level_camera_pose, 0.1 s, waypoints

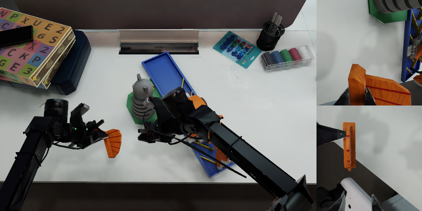R -56 748 287, -71 70 2, 68 68 27, 26. L -196 808 315, 59 78 23, 74 -63 24, 15. Camera 938, -2 88 47, 100 2 0
R486687322429570502568568527026 L451702329559578523574437524015

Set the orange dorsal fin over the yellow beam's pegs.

R482687322426567503565571527026 L454700329563574524570433523000
